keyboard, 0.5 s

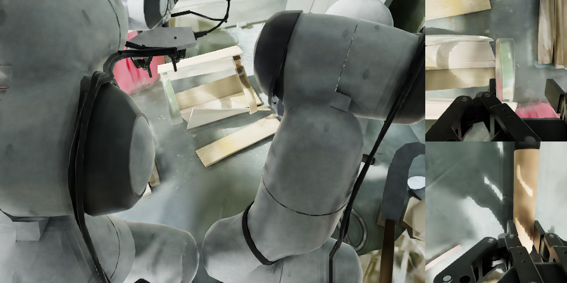R 304 910 537, 5 100 -2, -38 0 -92, 22. L -142 650 603, 1 100 0, -96 1 -28, 59. Camera 930, -2 86 51, 100 2 0

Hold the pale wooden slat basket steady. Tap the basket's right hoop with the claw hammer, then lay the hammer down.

R> w1 z27
